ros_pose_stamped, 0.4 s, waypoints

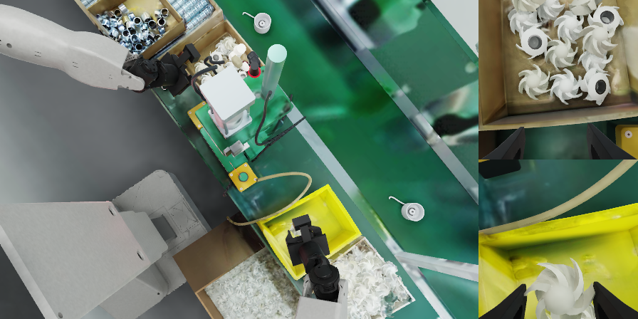R 475 -254 128, 16 47 -87, 95 -30 1, 51. L 480 301 121, 54 1 -84, -2 -100 -2, 48. Camera 397 -85 1117, 6 9 -99, 82 -58 -1
right_pose: {position: {x: 0.4752, y: -0.2536, z: 0.1285}, orientation: {x: -0.778, y: -0.573, z: -0.212, w: 0.148}}
right_gripper: {position: 0.0508}
left_pose: {position: {x: 0.4802, y: 0.3010, z: 0.1212}, orientation: {x: -0.960, y: 0.010, z: -0.278, w: 0.008}}
left_gripper: {position: 0.0484}

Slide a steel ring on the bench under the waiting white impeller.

right_pose: {position: {x: 0.4752, y: -0.2536, z: 0.1305}, orientation: {x: -0.779, y: -0.572, z: -0.212, w: 0.148}}
right_gripper: {position: 0.0094}
left_pose: {position: {x: 0.3816, y: 0.3362, z: 0.1004}, orientation: {x: -0.926, y: 0.122, z: -0.345, w: 0.090}}
left_gripper: {position: 0.0338}
